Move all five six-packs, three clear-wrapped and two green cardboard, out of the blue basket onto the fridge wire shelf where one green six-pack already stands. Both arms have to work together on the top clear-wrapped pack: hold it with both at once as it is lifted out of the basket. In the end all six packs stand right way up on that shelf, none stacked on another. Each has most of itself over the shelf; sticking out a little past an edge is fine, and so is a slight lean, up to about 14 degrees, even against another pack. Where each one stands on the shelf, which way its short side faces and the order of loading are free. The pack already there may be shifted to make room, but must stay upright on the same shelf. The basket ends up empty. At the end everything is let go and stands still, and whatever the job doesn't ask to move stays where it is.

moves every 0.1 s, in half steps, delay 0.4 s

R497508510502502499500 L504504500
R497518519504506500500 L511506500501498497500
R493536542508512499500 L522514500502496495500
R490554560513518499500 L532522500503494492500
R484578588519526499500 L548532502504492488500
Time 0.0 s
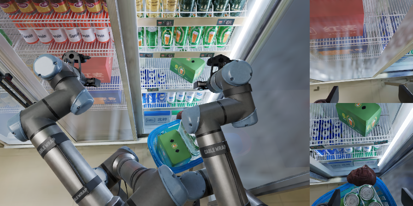C558 R562670373503588548600498497088 L426673376503588547600498497087

R480598610523532499500 L559540502505490485500
R475618631528538500500 L572546501506488483500
R472632645533542502500 L581552502507486480500
R471640654536544503500 L585556502506486478500
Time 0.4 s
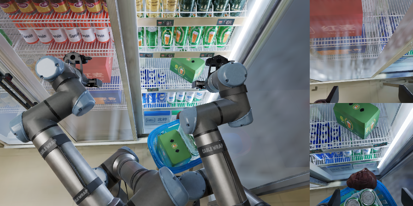C558 R561674377506586551600498493088 L428674376504588548600496499087

R471644658538546504500 L589558501506484478500
R471646658541546505500 L589558501505484476500
R471648658542546507500 L591560500505484476500
R471648658542546509500 L591560502505486476500
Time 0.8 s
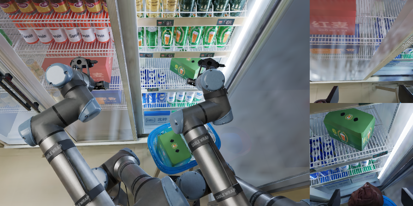C558 R559687392514580558597499478088 L436680376508586550599489503087

R471650658545546510500 L591560502505486476500
R472648656543544511500 L589558501505486476500
R471646654543544511500 L589558501505486476500
R474634640541540511500 L582552499504488479500
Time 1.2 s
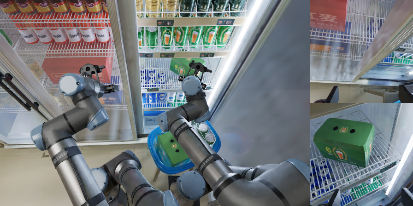C558 R555704412525570567591506460088 L446687377512584553597480510087

R477620630539536510500 L574548501505490481500
R480600605532528511500 L560538499504492483500
R483582587527524508500 L549532499504494488500
R489556558519516505500 L534522499501496491500
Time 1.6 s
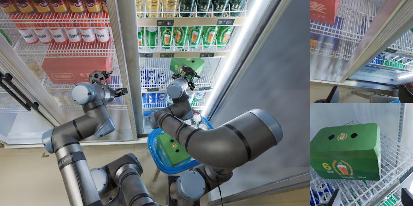C558 R552722431535559573582518446088 L457694377517581555594470515087

R493534537512510504500 L522514500500496496500
R496518521507506501500 L513508499
R497508510 L506506500
R498504505 L503504501
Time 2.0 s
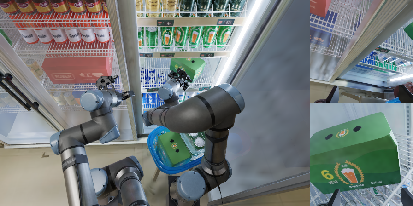C558 R549734445543550576573530439088 L464699377521579558591463518087

hold
hold
hold
hold
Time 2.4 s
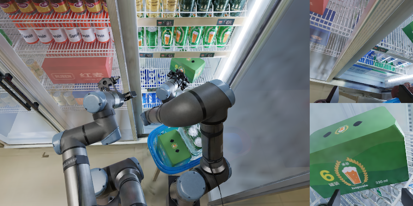C558 R549737448545547576571533438088 L466700377521579558590462519087

hold
hold
R509500511
R518500523
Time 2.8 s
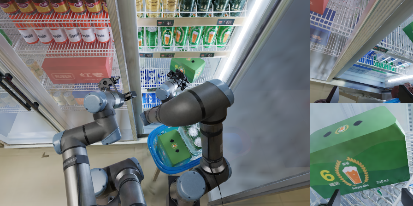C558 R548738449545547576571533438088 L467700377521579558590462519087

R526500533
R532500541
R532500541
R532502541
R528502538
R527502534
R528500532499496498500
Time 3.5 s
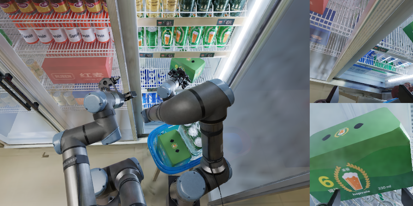C558 R551738452545547576571533438088 L467700377521579558590462519087

R530500531497492499500
R537500533497486497500
R542498535496480495500
R544498538497476493500
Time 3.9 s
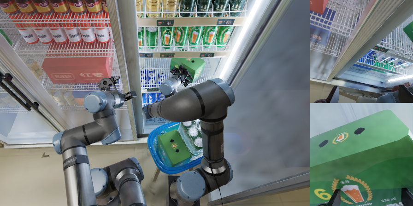C558 R554738457545547576571533438088 L467700377521579558590462519087

R547498541496472491500
R547498546496470491500
R548498550496470489500
R547498552496470489500
